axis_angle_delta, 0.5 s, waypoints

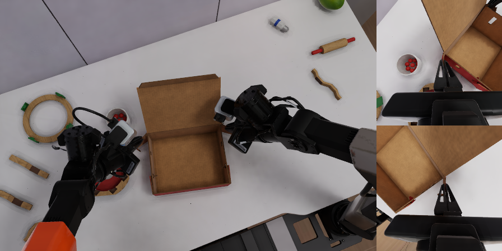R 319 -116 66, 37 33 -87, 64 -77 -2, 3. L 370 105 69, 31 -67 -67, -89 -45 3, 2. Camera 171 51 843, 24 -9 -97, -36 -93 0

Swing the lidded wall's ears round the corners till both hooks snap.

right position: -1.0 1.1 -0.2; rotation: -0.02 -0.14 -0.99 22.5; gripper: 0.0
left position: -1.9 -0.5 0.0; rotation: -0.02 -0.15 0.99 22.1; gripper: 0.0
